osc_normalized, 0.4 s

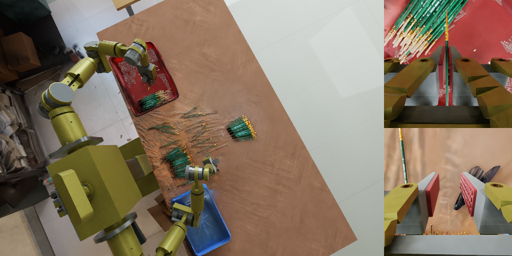R 484 -179 62, 18 -1 -98, -5 -100 0, 26. L 371 424 111, -15 -13 -98, -63 78 0, 3. Camera 426 -26 1287, 4 7 -100, 89 -46 0

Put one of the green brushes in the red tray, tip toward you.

[0.042, 0.133, -0.017, -0.007, -0.024, -0.002, 0.51, -0.103, 0.102, -0.006, 0.001, -0.002, -0.431, 1.00]
